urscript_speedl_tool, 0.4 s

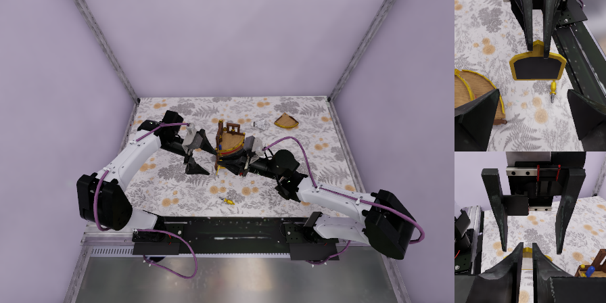R -29 586 314, -96 -14 25, 25 1 97, 11. L -71 630 331, 93 27 -24, -25 0 -97, 83. Camera 858, -2 86 51, 100 2 0

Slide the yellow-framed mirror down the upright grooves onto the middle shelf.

speedl(in_tool([0.000, 0.000, 0.000, 0.00, 0.00, 0.00]), a=5) # right
rq_move(255) # right
speedl(in_tool([0.002, -0.002, -0.028, -0.02, -0.01, -0.02]), a=5) # left
rq_move(0) # left
